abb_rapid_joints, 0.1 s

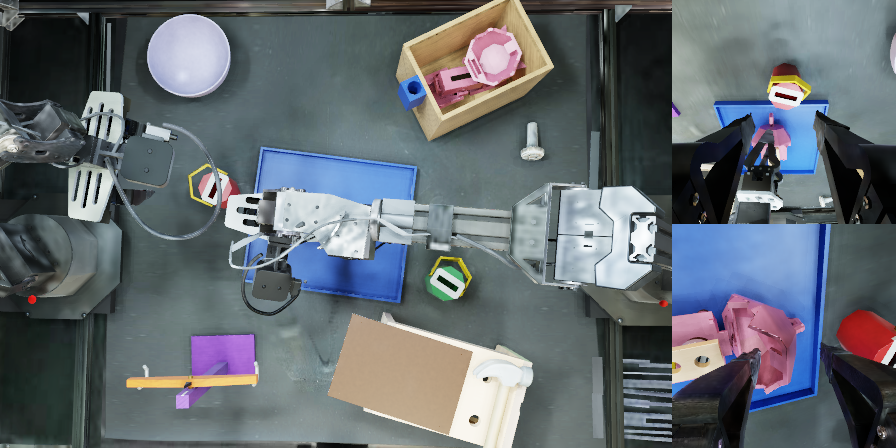R joints -6 40 -28 -1 64 -87, 65 110 65, 4 22 -97, 14 96 23, 44. L joints 38 -31 40 -12 70 48, 113 264 182, -4 -26 -96, 99 -14 0, 46. Camera 0 -8 853, 7 3 -100, 1 -100 -3
T_ROB_R: MoveAbsJ [-5.7,39.8,-28.3,-1.0,64.4,-86.6], vmax, fine, tool0;
T_ROB_R: g_MoveTo 44.0;
T_ROB_L: MoveAbsJ [38.1,-31.2,39.7,-11.6,70.3,48.2], vmax, fine, tool0;
T_ROB_L: g_MoveTo 46.3;

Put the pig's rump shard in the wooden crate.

T_ROB_R: MoveAbsJ [-5.5,39.9,-28.2,-1.1,64.6,-86.4], vmax, fine, tool0;
T_ROB_R: g_MoveTo 40.2;
T_ROB_L: g_MoveTo 45.4;
